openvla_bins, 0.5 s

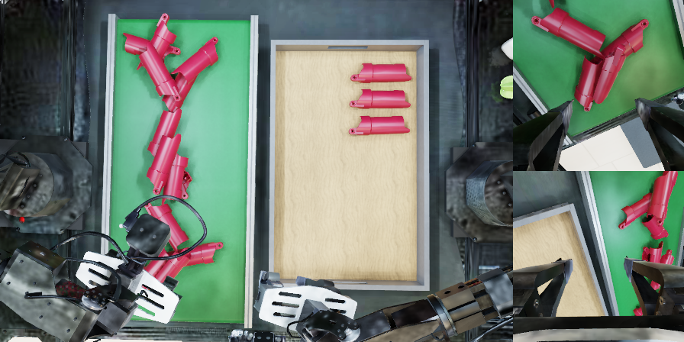R 42 180 681, -35 -10 93, -90 -24 -36, 60. L -177 168 691, 11 -3 99, 90 43 -9, 57. Camera 885, -3 -3 -100

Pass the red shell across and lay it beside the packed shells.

134 129 128 128 128 127 232 126 106 155 106 122 60 220
